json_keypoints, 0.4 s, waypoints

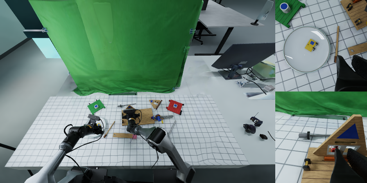R 448 43 53, 90 14 -42, 16 -99 1, 18. L 257 242 140, 46 -16 -87, -32 -95 1, 23. Camera -58 -43 899, 65 2 -76, 2 -100 -1
{"right": {"points": [340.6, 25.9, 103.6, 445.1, 61.4, 52.9, 451.2, 23.9, 53.5]}, "left": {"points": [201.7, 261.9, 244.5, 249.9, 221.8, 139.9, 263.5, 262.5, 139.4]}}

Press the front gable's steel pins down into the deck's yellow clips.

{"right": {"points": [316.1, 21.2, 115.5, 420.7, 57.4, 65.4, 427.0, 20.4, 65.8]}, "left": {"points": [201.7, 261.8, 244.6, 249.8, 221.6, 139.9, 263.6, 262.7, 139.5]}}
